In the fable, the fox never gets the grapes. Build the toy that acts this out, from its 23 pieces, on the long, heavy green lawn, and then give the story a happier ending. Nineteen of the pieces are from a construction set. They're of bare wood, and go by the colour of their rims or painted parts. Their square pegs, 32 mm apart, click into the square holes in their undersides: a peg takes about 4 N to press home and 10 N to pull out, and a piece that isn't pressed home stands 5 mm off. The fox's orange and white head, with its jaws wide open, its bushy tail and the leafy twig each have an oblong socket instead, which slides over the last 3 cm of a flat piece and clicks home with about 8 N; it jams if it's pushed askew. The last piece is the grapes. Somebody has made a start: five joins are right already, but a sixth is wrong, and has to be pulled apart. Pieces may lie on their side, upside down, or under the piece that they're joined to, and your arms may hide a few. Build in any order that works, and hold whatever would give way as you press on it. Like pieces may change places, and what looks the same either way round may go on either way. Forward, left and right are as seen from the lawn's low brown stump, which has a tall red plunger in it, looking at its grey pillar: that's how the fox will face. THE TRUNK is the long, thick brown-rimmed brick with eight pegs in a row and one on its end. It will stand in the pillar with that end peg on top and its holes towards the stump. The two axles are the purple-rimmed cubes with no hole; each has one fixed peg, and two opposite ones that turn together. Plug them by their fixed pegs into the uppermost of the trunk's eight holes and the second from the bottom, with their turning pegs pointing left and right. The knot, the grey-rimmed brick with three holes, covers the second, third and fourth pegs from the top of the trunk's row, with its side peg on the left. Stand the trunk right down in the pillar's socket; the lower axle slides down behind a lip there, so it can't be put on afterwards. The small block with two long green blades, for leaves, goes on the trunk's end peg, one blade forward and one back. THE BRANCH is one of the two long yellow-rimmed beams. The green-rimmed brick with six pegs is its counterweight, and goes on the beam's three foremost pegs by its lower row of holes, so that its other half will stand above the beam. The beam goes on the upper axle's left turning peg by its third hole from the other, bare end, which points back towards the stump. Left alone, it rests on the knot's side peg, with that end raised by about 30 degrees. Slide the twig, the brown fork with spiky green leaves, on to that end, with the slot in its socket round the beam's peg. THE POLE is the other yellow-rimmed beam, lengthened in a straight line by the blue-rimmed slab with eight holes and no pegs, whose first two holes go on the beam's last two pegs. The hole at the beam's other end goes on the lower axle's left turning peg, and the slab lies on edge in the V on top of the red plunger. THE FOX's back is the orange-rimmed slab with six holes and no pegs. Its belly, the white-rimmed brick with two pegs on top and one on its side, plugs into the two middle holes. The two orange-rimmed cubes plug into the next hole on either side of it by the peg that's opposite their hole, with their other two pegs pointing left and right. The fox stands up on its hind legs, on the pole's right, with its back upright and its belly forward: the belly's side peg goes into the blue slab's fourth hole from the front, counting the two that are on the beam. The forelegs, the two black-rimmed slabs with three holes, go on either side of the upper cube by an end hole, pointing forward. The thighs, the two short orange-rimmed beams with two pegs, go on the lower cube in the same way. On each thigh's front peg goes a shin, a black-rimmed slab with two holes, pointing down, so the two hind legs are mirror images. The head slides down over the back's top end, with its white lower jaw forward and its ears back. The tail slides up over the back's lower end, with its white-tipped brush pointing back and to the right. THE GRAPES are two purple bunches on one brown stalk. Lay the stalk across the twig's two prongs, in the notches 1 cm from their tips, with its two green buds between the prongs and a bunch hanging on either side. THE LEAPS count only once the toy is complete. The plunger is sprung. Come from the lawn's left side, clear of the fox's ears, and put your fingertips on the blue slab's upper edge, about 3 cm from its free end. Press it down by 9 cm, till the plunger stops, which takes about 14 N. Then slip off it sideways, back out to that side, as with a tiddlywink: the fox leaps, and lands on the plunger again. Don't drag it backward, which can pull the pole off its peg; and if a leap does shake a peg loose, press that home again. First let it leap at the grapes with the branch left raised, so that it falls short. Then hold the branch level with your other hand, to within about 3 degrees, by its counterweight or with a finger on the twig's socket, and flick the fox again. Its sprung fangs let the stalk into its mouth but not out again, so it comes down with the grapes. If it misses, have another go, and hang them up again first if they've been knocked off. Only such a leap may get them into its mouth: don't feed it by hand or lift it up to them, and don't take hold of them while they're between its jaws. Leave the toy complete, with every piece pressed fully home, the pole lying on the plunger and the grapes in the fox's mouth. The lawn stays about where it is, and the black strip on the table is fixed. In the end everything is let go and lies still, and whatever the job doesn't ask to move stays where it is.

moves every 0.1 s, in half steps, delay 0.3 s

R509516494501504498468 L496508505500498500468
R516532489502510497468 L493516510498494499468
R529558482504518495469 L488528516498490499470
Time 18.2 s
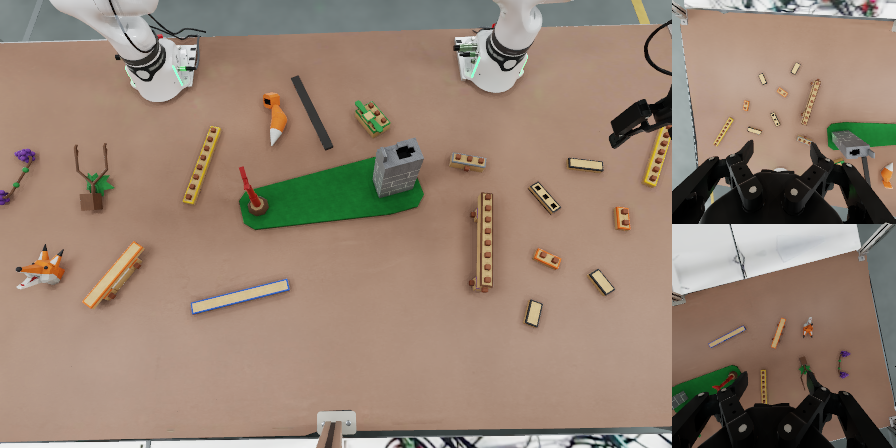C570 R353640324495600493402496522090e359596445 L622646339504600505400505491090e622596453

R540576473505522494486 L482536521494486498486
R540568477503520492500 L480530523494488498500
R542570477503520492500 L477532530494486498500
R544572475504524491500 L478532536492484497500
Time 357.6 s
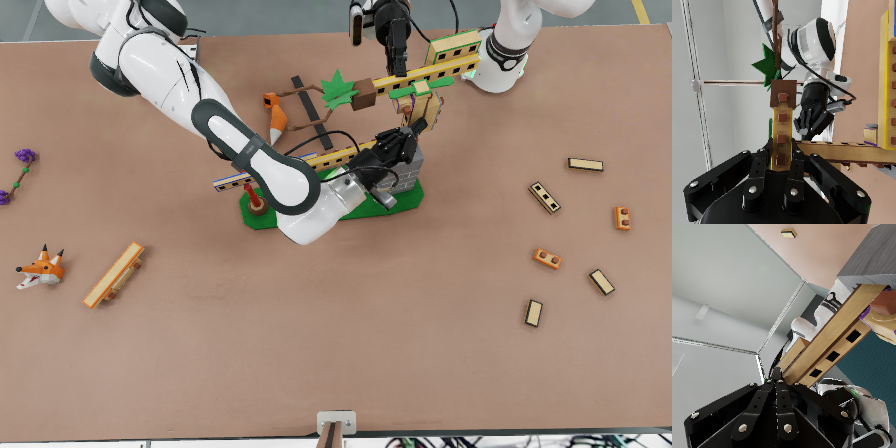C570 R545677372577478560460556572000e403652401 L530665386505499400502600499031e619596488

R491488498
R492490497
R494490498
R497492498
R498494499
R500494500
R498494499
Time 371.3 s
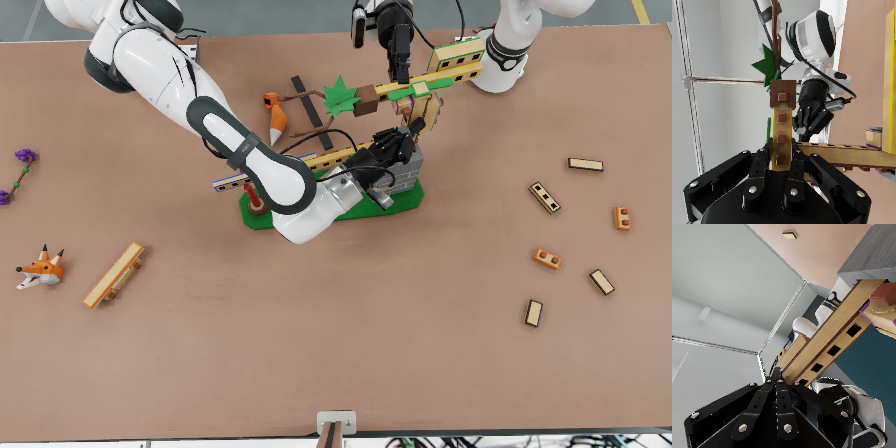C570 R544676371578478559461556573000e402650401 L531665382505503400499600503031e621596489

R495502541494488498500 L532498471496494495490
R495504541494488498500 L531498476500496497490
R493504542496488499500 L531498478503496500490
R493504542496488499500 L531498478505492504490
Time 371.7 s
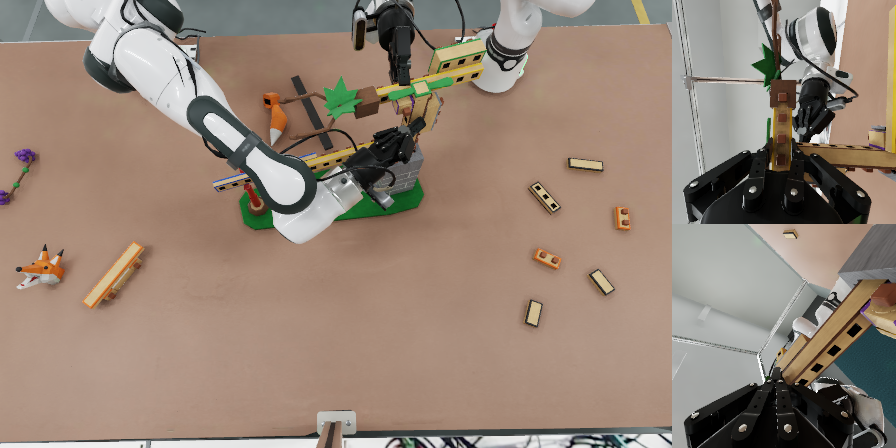C570 R544676371578478559461556573000e402650401 L532665381505502400500600502031e620596489

R495504544496488499500 L531498478506490505490
R495504544496488499500 L532498481504486505490
R495504544496488499500 L532500481502484504490
R495504544496488499500 L532500481499484502490
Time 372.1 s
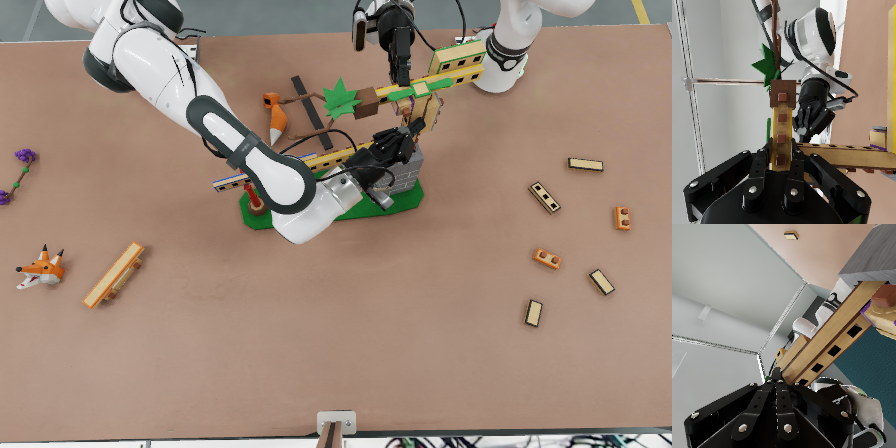C570 R544676371578478559461557572000e402650401 L532665380504502400500600502031e620596489

R495504544496488499500 L532500481497486500490
R495504544496488499500 L533500479497490500490
R495504544496488499500 L531500478498492499490
R495504544496488499500 L531500478501492498490
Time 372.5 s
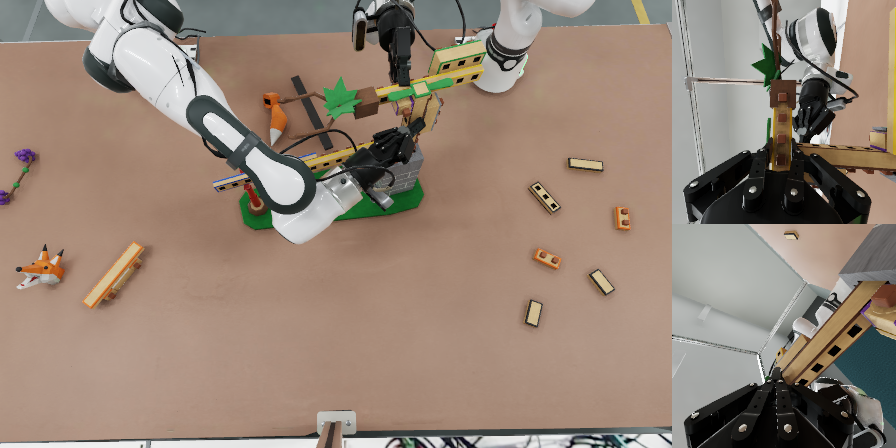C570 R544676371578478559461557572000e402650401 L532665380504501400500600501031e620596489

R495504544496488499500 L531498478501490498490
R497502535498490499500 L526498485501492498490
R497502530498492499500 L521498488501492498490
R499502524500492500500 L519498492501494498490
R500502517500494500500 L514500495501496498490
R502500511502496501500 L510500500
R502500507503498502500 L505500504501498498490
R502500507 L505500504
R502500507 L506500502
R502500507 L506500502
R502500507 L505500504
R502500507 L505500504
R502500507 L505500504
R502500507 L506500502
R502500507 L506500502
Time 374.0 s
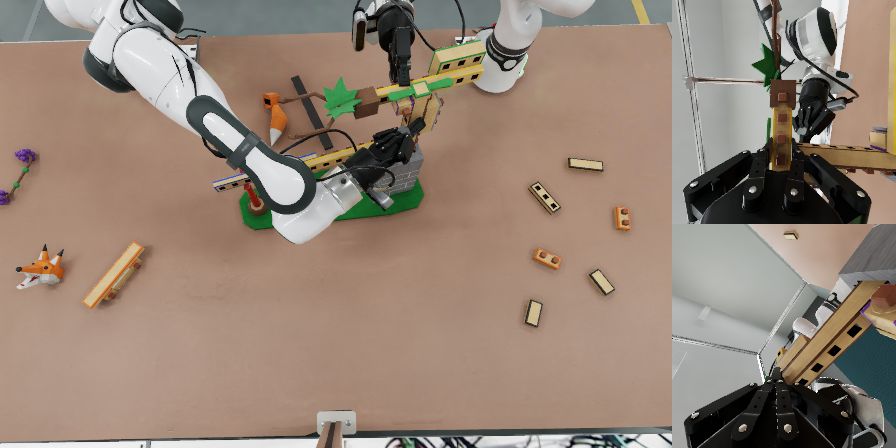C570 R544676371578478559461556573000e402650401 L532665380504501400500600501031e620596488

R502500507 L505500504
R501500506 L506500502
R501500506 L506500502
R499500504 L506500502
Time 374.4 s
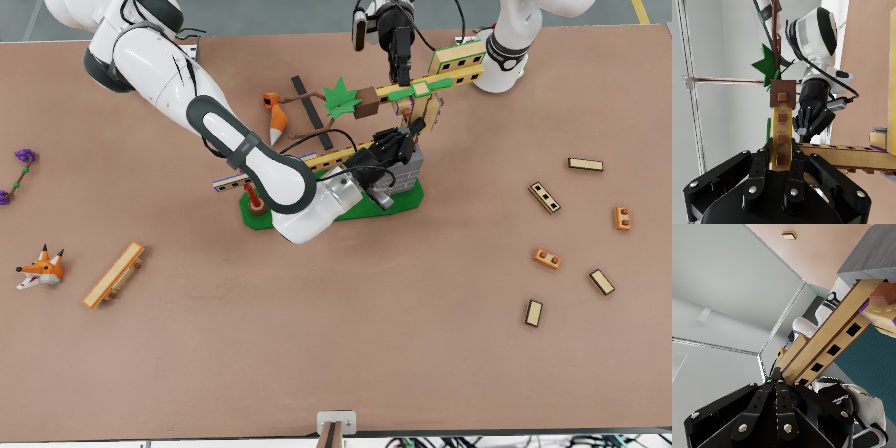C570 R544676371578478559460555573000e402650401 L532665380504501400500600501031e620596488

R499500504 L506500502
R488504486 L506500502500498503490
R479510467 L506500502500498507490
R469522442494502498500 L505500504499498512490
R458534416491508498500 L505502504497498518490
R459532415491508498500 L505500504496498515490
R463544410485516496540 L505502504494498518490
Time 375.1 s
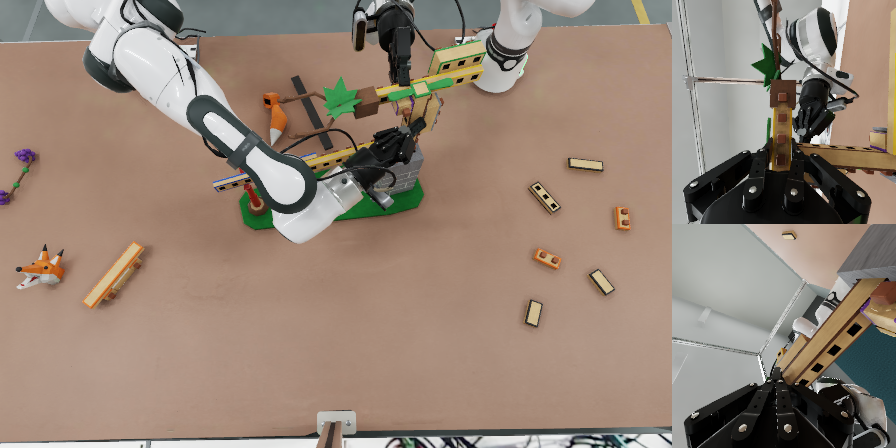C570 R544676371578478559460555573000e402650401 L532665380504501400499600501031e620596488

R469556412475522496540 L505502504493498520490
R477556420474522495540 L505502504491498518490
R475564416470526500540 L505502504490498520490
R471568416469530502540 L503502502489500522490
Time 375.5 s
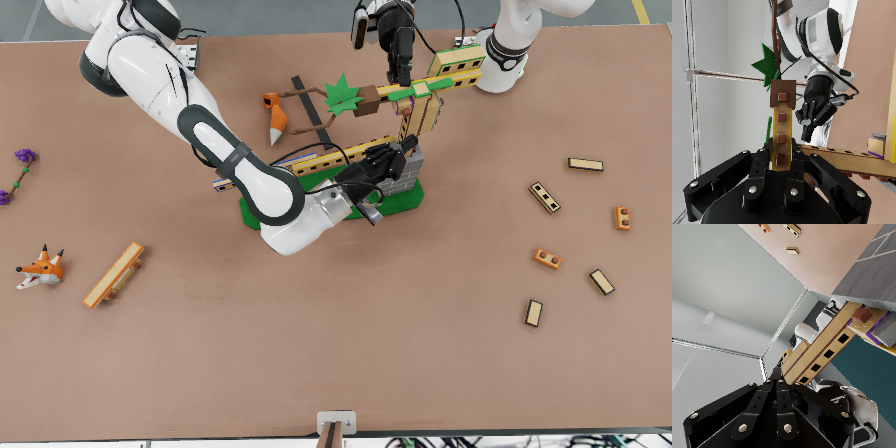C570 R539680362581481556463557573008e400651399 L532665380504501400491600501031e620596488

R469562422472528501540 L502502501490500520490
R460560420469528502530 L502502501490500520490
R453556415468528503517 L502504501490500520490
R451550419469528504500 L502504501490500520490
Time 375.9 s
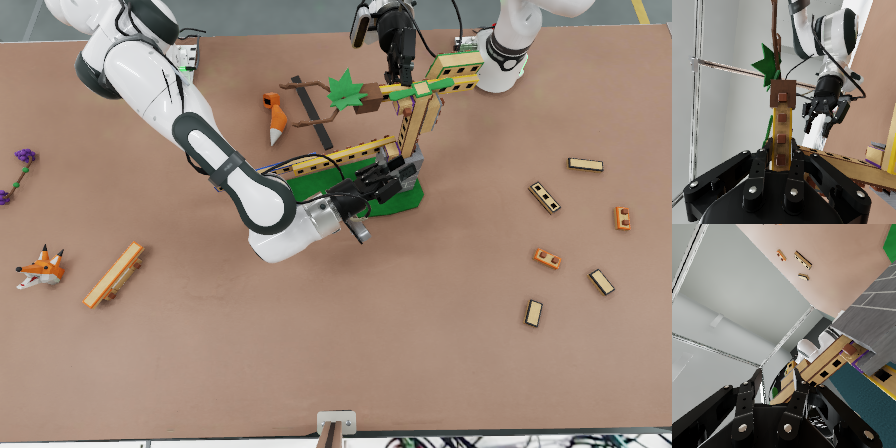C570 R537689352587488548471566569059e398652398 L532665380505499400480598498031e619596487

R445546417470528507500 L502504501490500520490
R441546416468530506500 L502504501490500520490
R442542417471528506500 L502504501491500518490
R437542418470528507500 L502504501491500516490
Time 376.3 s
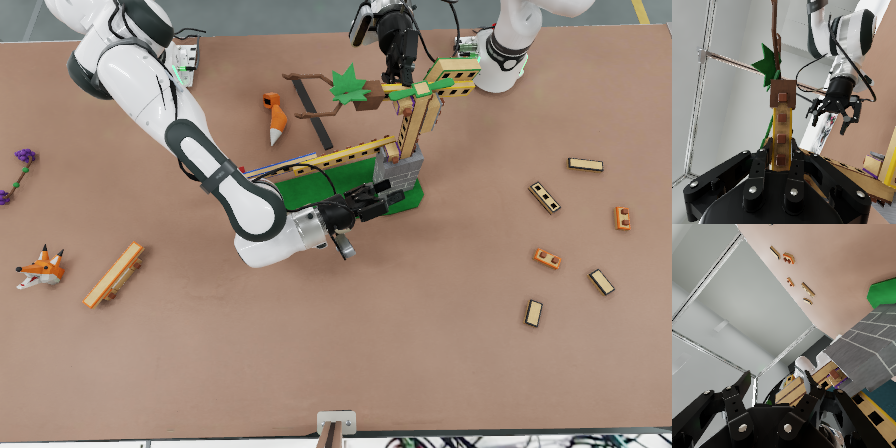C570 R533698343592496539477574563083e396651397 L532665380505497400470595495031e618596486

R432542417470528507500 L500504500492500514490
R429540417470528507500 L500504500492500514490
R424538418468528509500 L500504500493500512490
R419536417470526510500 L500504500494498511490
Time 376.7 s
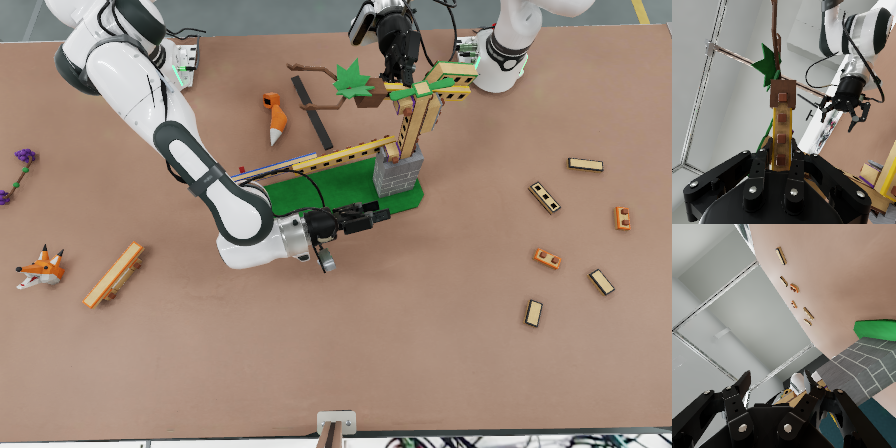C570 R526705334596505528480582554083e393647397 L532665380506495400462592493031e616596485

R417536418469526512500 L500504500494498508490
R435522437477520508500 L500502500495498506490
R434520438477520508500 L497502500496500505490
R429522437476520509500 L497502500
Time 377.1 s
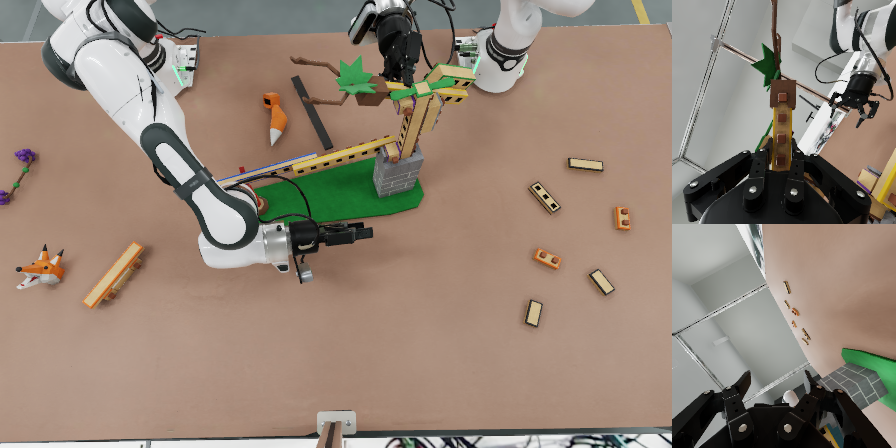C570 R519712325598512517482587546083e390645397 L532665381506493400457590491031e616596484

R419526427472522511500 L497502500
R431518439478518509500
R425516439478518509500
R421516439477518510500
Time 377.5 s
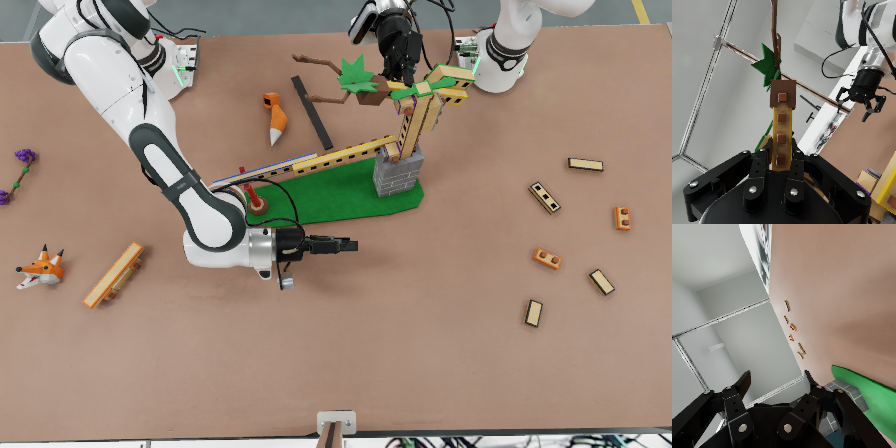C570 R510717317598520506480591537083e387641397 L532665381506492400455589490031e615595484

R410520433473520512500
R426512445478516509500
R422510444478516509500
R417512443477518510500
